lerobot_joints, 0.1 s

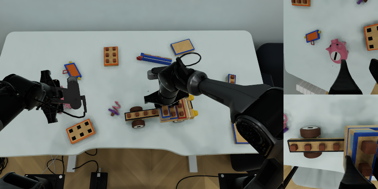R joints 39 112 -68 -1 47 30, 277 -79 127, 0 1 -100, 15 -99 -1, 31. L joints -17 73 -41 12 43 54, 259 252 232, 35 -2 -94, -92 -17 -34, 42. Camera -3 6 854, 40 -1 -92, 0 -100 1
{"right_j1.pos": 38.5, "right_j2.pos": 112.3, "right_j3.pos": -67.7, "right_j4.pos": -0.5, "right_j5.pos": 47.5, "right_j6.pos": 30.3, "right_grip.pos": 31, "left_j1.pos": -17.4, "left_j2.pos": 72.5, "left_j3.pos": -41.4, "left_j4.pos": 11.6, "left_j5.pos": 43.1, "left_j6.pos": 54.2, "left_grip.pos": 42}

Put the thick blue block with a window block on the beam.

{"right_j1.pos": 38.5, "right_j2.pos": 112.7, "right_j3.pos": -67.6, "right_j4.pos": -0.5, "right_j5.pos": 47.1, "right_j6.pos": 30.2, "right_grip.pos": 0, "left_j1.pos": -17.4, "left_j2.pos": 72.5, "left_j3.pos": -41.4, "left_j4.pos": 11.6, "left_j5.pos": 43.1, "left_j6.pos": 54.2, "left_grip.pos": 42}
